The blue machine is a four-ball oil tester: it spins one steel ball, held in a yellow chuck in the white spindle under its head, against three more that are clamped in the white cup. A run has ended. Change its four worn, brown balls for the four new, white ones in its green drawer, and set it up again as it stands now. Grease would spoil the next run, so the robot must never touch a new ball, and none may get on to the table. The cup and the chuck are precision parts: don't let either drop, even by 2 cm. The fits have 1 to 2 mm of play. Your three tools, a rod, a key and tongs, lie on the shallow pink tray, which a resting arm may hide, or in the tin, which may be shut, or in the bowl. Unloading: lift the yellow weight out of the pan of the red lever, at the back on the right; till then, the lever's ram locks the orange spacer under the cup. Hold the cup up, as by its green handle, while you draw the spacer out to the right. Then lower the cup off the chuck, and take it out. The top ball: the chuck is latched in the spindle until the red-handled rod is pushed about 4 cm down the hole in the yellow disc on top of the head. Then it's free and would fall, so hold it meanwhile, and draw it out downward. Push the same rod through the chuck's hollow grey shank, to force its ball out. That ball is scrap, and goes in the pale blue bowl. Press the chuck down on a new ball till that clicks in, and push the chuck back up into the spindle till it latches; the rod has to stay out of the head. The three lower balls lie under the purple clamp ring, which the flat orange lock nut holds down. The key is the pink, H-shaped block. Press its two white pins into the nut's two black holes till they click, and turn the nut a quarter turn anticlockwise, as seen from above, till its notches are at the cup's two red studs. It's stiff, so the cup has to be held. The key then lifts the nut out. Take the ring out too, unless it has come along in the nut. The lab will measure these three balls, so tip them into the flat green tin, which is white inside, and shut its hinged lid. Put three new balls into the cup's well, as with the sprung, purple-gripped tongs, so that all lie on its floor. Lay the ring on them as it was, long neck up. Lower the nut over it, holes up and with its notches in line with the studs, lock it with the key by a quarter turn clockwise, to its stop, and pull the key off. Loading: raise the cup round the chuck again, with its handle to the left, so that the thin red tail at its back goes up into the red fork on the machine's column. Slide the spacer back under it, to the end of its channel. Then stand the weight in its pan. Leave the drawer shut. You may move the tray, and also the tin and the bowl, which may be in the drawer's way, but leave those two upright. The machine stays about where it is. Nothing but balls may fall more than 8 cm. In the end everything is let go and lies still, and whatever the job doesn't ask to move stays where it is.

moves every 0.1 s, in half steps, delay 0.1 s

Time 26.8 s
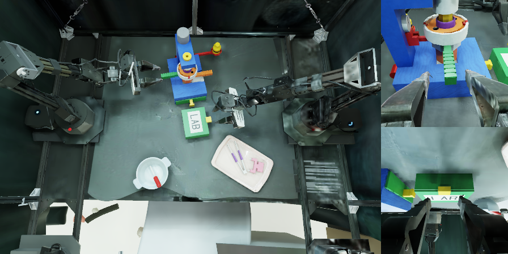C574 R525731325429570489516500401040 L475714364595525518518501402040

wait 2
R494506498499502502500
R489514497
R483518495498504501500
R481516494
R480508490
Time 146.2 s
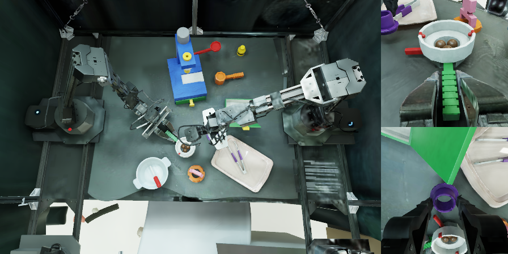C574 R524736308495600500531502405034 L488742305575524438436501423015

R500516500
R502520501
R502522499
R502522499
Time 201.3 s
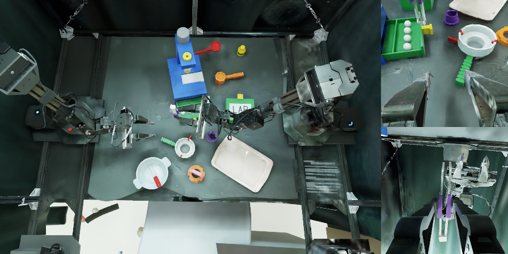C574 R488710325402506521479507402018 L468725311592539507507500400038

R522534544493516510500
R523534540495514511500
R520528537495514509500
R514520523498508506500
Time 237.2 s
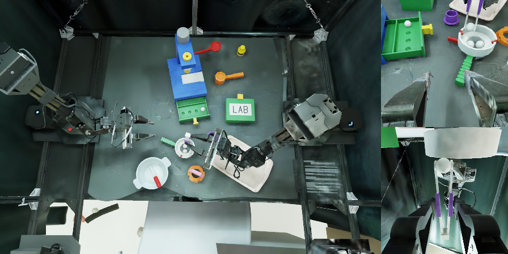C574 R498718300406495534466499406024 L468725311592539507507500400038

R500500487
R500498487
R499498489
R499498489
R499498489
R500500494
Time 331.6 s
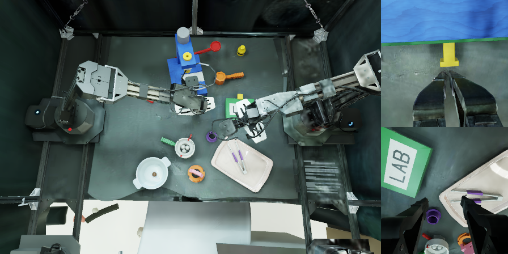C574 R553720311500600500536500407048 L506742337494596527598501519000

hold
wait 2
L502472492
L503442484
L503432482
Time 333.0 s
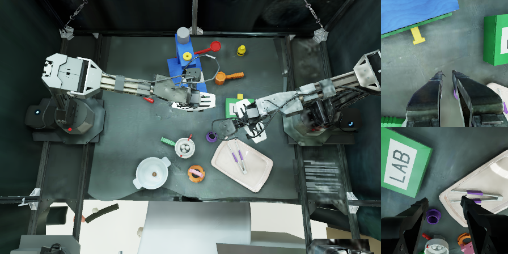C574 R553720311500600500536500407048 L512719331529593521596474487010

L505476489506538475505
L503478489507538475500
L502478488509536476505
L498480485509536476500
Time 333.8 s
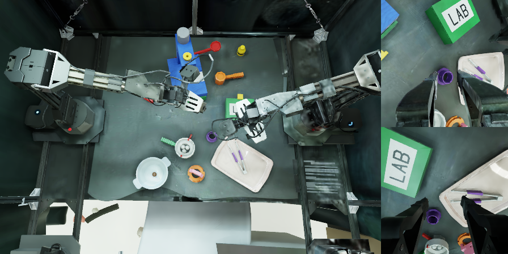C574 R553720311500600500536500407048 L514707326564577511569450448020

L492496479518536474505
L490496478518536474500
L487502475520534475505
L484508476520534477500
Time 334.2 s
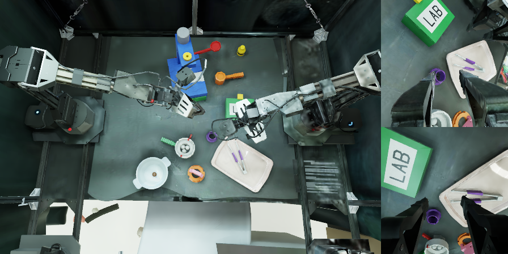C574 R553720311500600500536500407048 L513703322579562502544446428027

L483512474522534475505
L481514473520532475500
L477522472520530475505
L475526472524532476500
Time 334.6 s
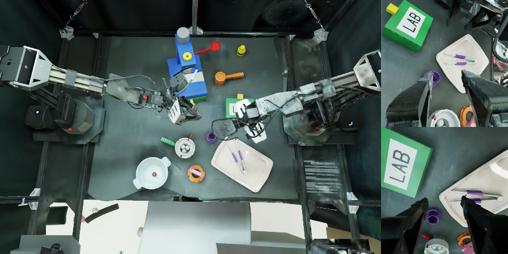C574 R553720311500600500536500407048 L510702317588548492519451415033

L471536472523530478505
L467540471523530478500
R473512498 L466546475523526480500
R447526497 L466552479522522484500
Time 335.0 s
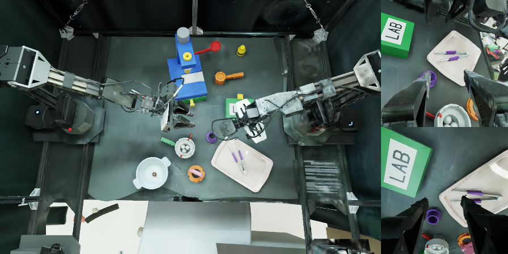C574 R552721311500600500536500407048 L505704312592534481495463407037

R430530496 L468556482518518489500
R425532498 L463562483517518491500
R423532500 L460568482518518489500
R423530500498502501500 L457572483519518491500
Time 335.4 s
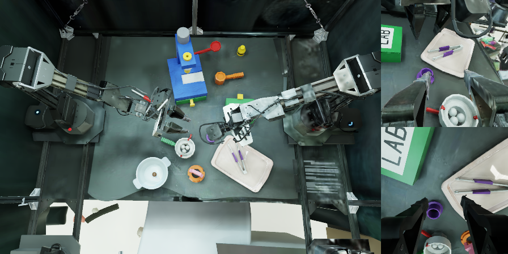C574 R540727309500600500537500407048 L500709308593527474480476405037

R424530502 L450578485519516491500
R424530502 L444584485519516493500
R427528501 L441584487518514495500
R449516503 L457566491511510497500
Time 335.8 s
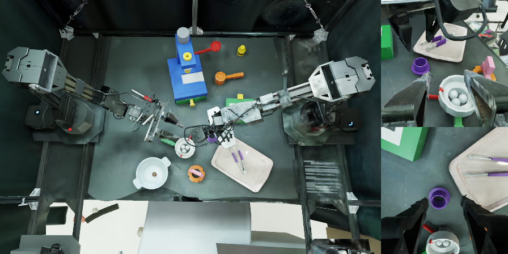C574 R529733308501600500537499407048 L493718305592523468470488405037

R472504504 L459560496510508501500
R488494507 L459558498510506503500
R494494505 L458558500509504505500
R494494507 L462552501507502506500
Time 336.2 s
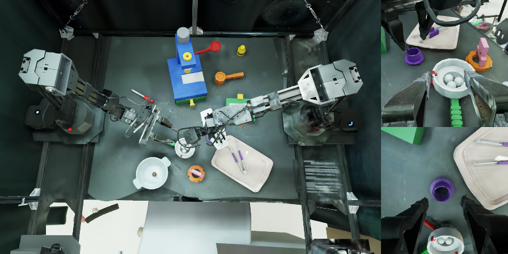C574 R525735308501600500537499407048 L487725303591521463463496407037

R494492505 L468548503507502506500
R496494507 L470544502505502506500
R496494505 L472540502505502506500
R497494503 L472538502505502506500
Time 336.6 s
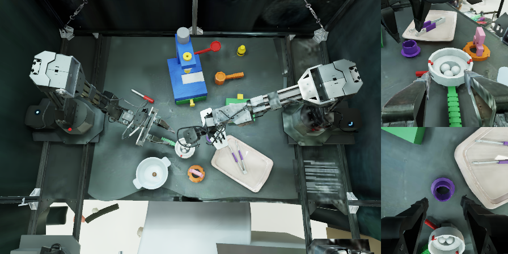C574 R524734308500600499536499407048 L485728303590521462462499408037

R498494501 L474536503504500507500
R500496500 L474538503504500507500
L475534505504500507500
L478530504502500507500
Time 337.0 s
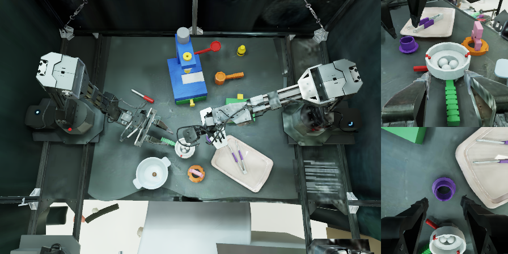C574 R524734308500600499536499407048 L483730303590522462461501408037

L482526503502500507500
L484526504502500507500
L484526506502500507500
L484526506502498507500
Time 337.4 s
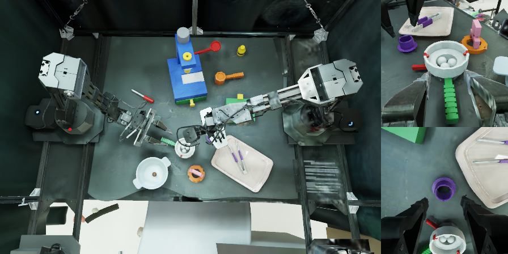C574 R524734308500600499536499407048 L482732302589522461460501408037

L486518504
L493510504
L498504501
hold
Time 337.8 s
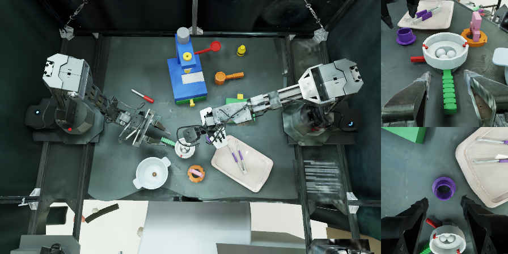C574 R524734308500600499536499407048 L481733303589524462461500408037

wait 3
L505512497
L509524492
L516526490
L518520489
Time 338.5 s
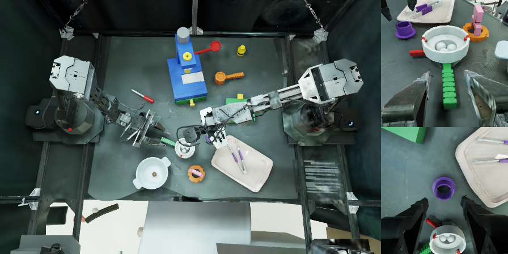C574 R524734308500600499536499407048 L481738302589526463461500408037

L519512491
L517510493
L516508494
L516506494
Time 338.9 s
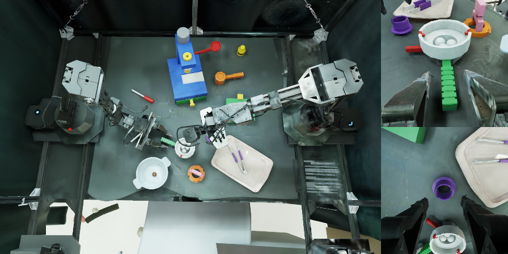C574 R524734308500600499536499407048 L482741302589526463462500408037

L515506492
L515506492
L513504491
L511498493
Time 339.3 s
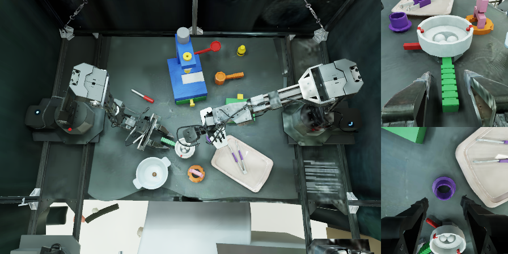C574 R524734308500600499536499407048 L484743301589526463462500408037

L509494497
L507494496
L507494496
L507494498
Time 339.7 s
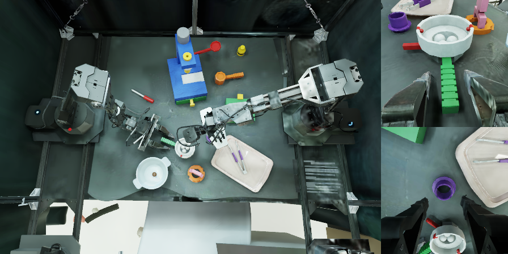C574 R524734308500600499536499407048 L484743301589525463462500408037

L505496497
L503496497
L502496499
hold
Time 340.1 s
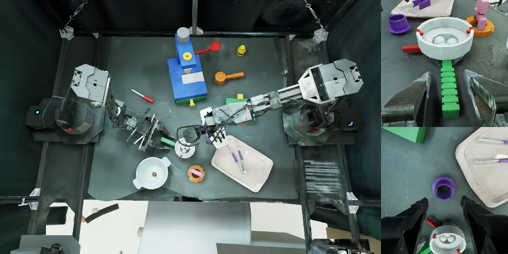C574 R524734308500600499536499407048 L485743301589525462461500408037

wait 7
L500500500500502500463
L502498501500502500463
L501500502500500500477
L501500502500500500485
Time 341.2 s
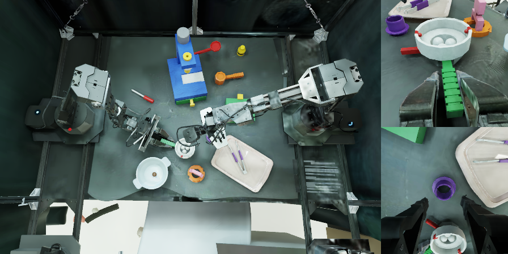C574 R524734308500600499536499407048 L485743300589525461460500408016

L501500502500500500485
L501500504500498500485
hold
hold
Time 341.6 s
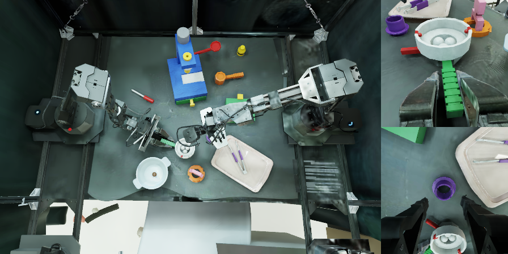C574 R524734308500600499536499407048 L485743300589525462460500408016

hold
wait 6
R502514501
R503526503501500502500
R501526502
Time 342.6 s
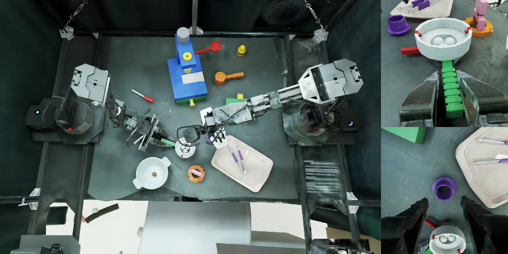C574 R524735308499600499536500407048 L485743300589525462461500408016

R502528501
R500526500
R501530502
R502528501
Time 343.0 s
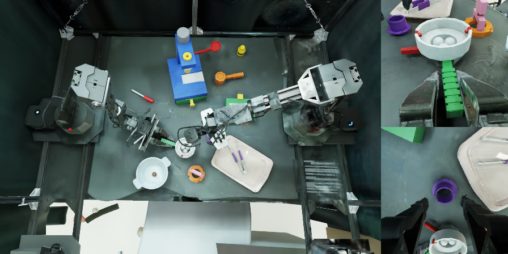C574 R524738308497600499536500407048 L485743301589525462461500408016

R504528501
R502528501
R502526501
R502520501
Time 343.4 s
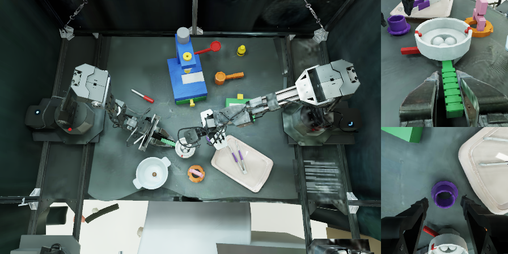C574 R524740308497600499536500407048 L485743300589525462461500408016

R502514501
R504514501
R502512501
R502510501
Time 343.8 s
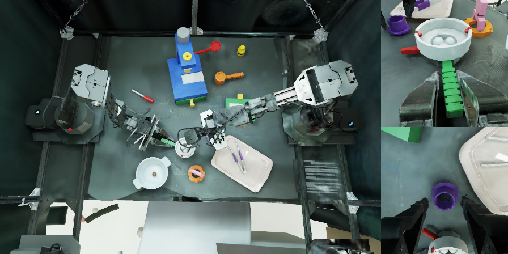C574 R524742309498600499536500407048 L485743300589524462461500408016

R502504501
hold
hold
hold
R500500500500500500460
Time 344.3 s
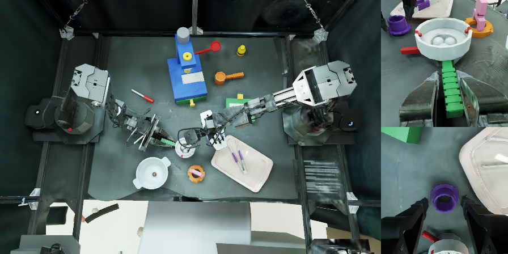C574 R524742309498600500536500407048 L485743300589524462461500408016

R501500498498500499460
R500500500500500500465
R500500500500500500467
R500500500500500500467
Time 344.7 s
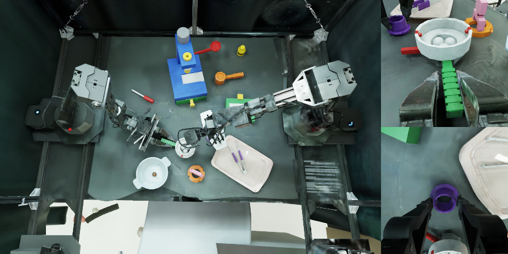C574 R524742309498600500536500407034 L485743300589524462461500408016

R500500500500500500467
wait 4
R498466499
R498432499
R468416488
R434414478500498506490
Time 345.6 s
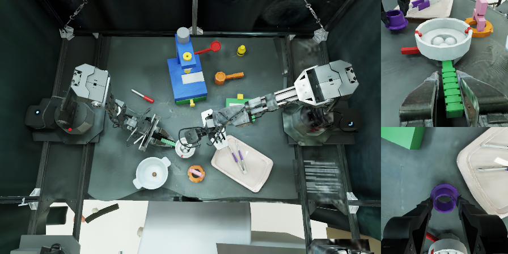C574 R524736309501600500536500407034 L485743300589524462461500408016

R417436469498496506490
R417458463499496504490
R420468459499494504490
R420468453499494504490
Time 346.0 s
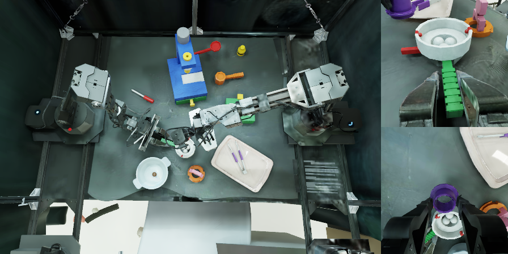C574 R511729305500600500537500407034 L485743300589524462461500408016

R426468453501494504490
R434470455500496506490
R452474465498496506490
R466492473
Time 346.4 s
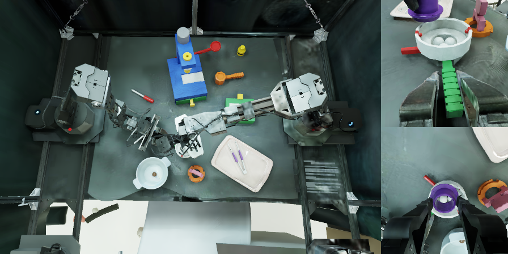C574 R501727299500600500539500408034 L485743300589524462461500408016

R473506479
R480504482
R487502481
R489500486
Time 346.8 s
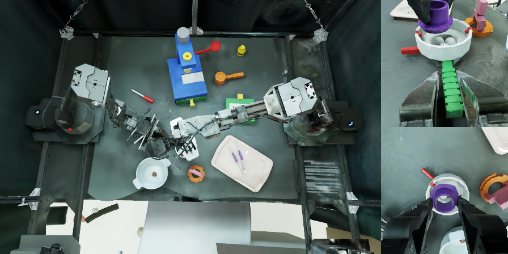C574 R498730298500600500540500408034 L485743300589524462461500408016

R491502489
R493504488
R497502489
R500504487
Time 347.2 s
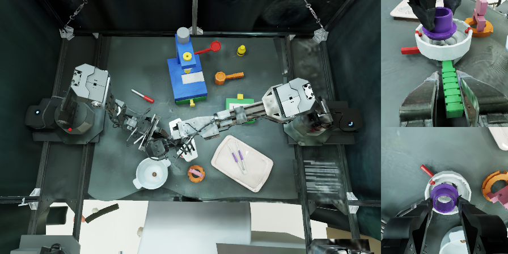C574 R497732298498600500540501408034 L485743300589524462461500408016

R499506489
R499504489
R499498489
R499494489
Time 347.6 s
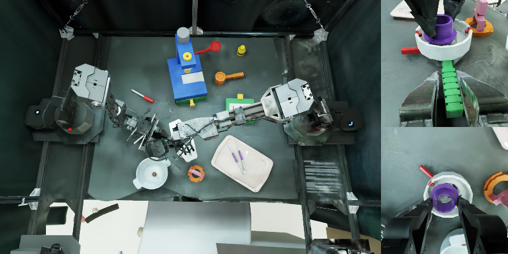C574 R497734297498600500540501408034 L485743300589524462461500408016

R501492490
R501492490
R501490490
R500492492
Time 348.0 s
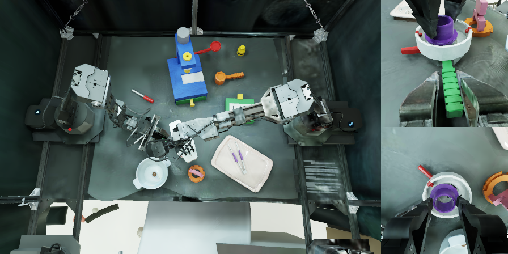C574 R497734297498600500540500408034 L485743300589524462461500408016

R499490498
R498492501
R498492501
R499494502
R498492501
R498494501
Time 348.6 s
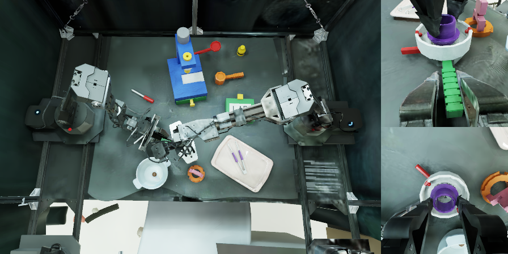C574 R497734296498600500540500408034 L485743300589524462461500408016

R498496501
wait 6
R498500499
hold
R499504502
R498506501
R500508500
R502512499
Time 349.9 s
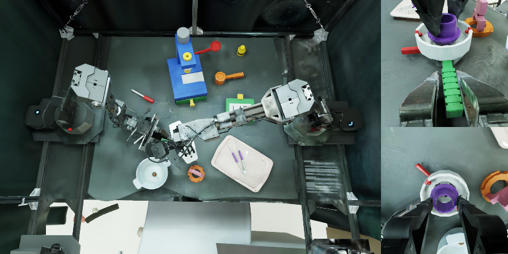C574 R497734296497600499540501408034 L485743300589524462461500408016

R502516501
R504514501
R506514502
R506514502
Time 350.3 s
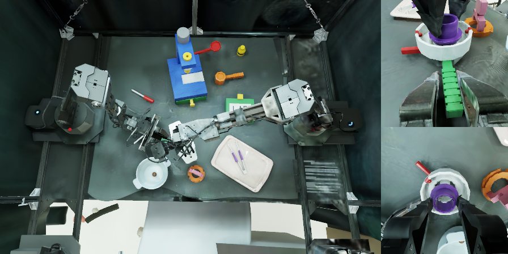C574 R496734296496600499540501408034 L485743300589524462461500408016

R506514502
R504512499501498498514
R504510501
R504508501501500498496
R503508503501500498489
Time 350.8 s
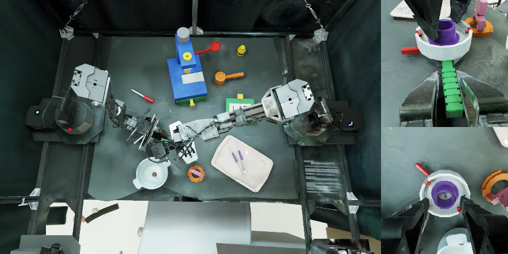C574 R497735296497600499540501408041 L485743300589524462461500408016

R502506501501500498493
R502506501
R502506501
R502506501
hold
R502506501
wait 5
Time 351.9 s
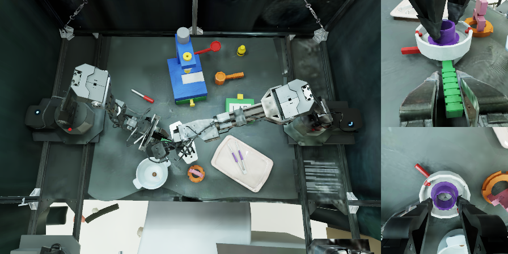C574 R497735296497600499540500408034 L485743300589524462461500408016

R498496499499500502507
R498494499499500502508
R498494499499500502505
R498494499
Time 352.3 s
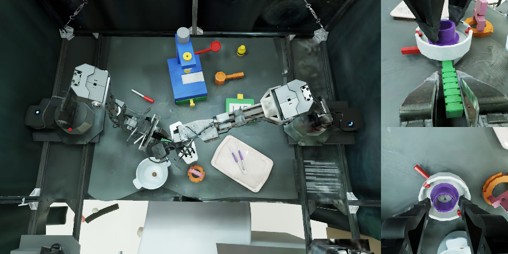C574 R497736296498600499540500408041 L485743300589524462461500408016

R498496499
R498494499
R498494499
R499494498
R498494499
R498496499
R498494499
R501496498
R499496498
R499496502
R499496502
R498496501
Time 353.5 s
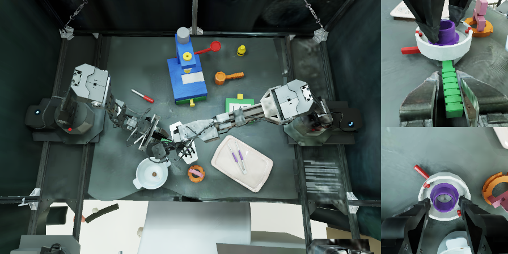C574 R497736296497600499540500408041 L485743300589524462461500408016

hold
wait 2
R501464498
R500430500
R491414483500490506500
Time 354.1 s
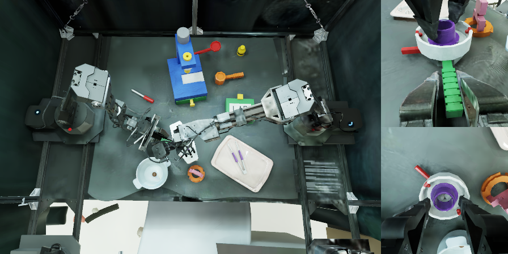C574 R498732296499600500540500408041 L485743300589524462461500408016

R480416469498482512500
R480434450498470514506
R484450435500464515506
R493464425500460513506
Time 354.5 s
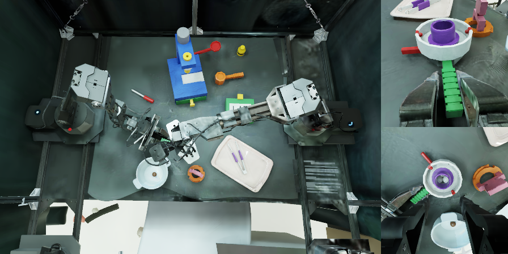C574 R495721291492600498553502415046 L485743300589524462461500408016

R501472427499460510500
R510490432500460506505
R517504438501460502500
R531522445504462495505
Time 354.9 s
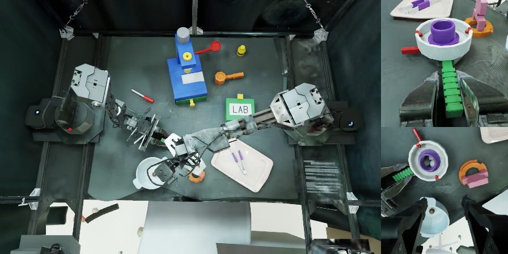C574 R496719280489599496572505431052 L485743300589524462461500408016

R537532453505466491500
R534534462505474491500
R531534472504480493500
R529534480505484491500
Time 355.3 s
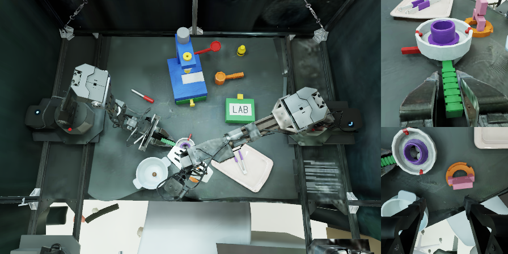C574 R502723275493600497583504445055 L485743300589524462461500408016

R524528484502488492500
R521524485502490492500
R521526487502490492500
R519526487502490494500
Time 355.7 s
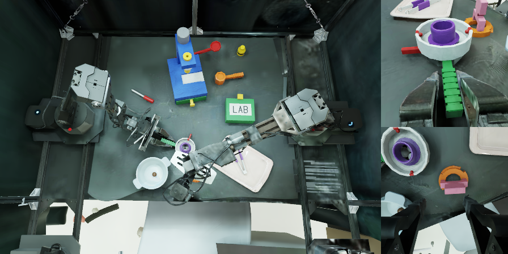C574 R504725273496600498587502450055 L485743300589524462461500408016

R519526487502492492500
R519524485502492494500
R516522488502494494500
R514520488502494494500
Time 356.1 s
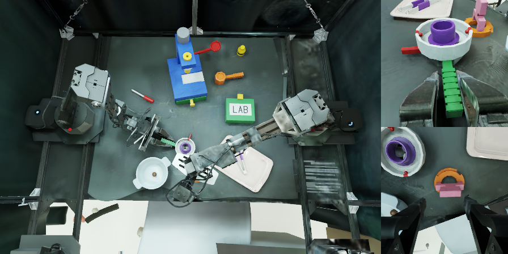C574 R506727273498600499588501453055 L485743300589524462461500408016

R509516490
R509516492
R509514492
R508516494
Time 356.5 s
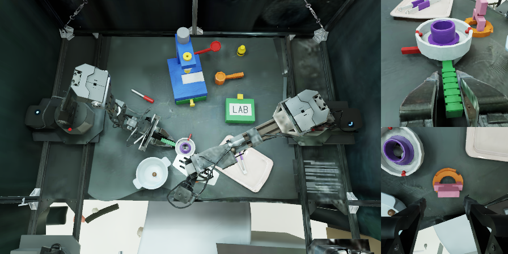C574 R506727272498600499589501454055 L485743300589524462461500408016

R508514494
R506514493
R502510499
R502506501
